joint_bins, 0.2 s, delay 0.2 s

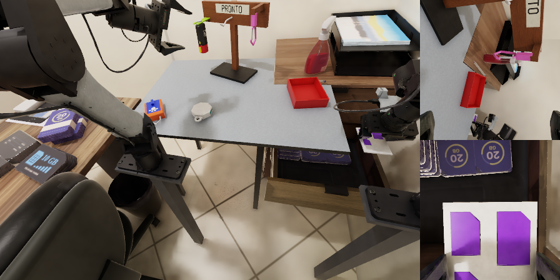R joints 1 97 27 -1 0 -1, 267 -305 -47, 31 1 -95, 2 -100 0, 67. L joints 17 64 55 -35 50 -49, 311 273 261, 67 -59 -45, 28 -36 89, 89. Camera -241 4 438, 62 29 -73, 28 -95 -14

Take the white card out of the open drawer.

128 109 135 103 128 127 68 130 131 116 150 142 111 228
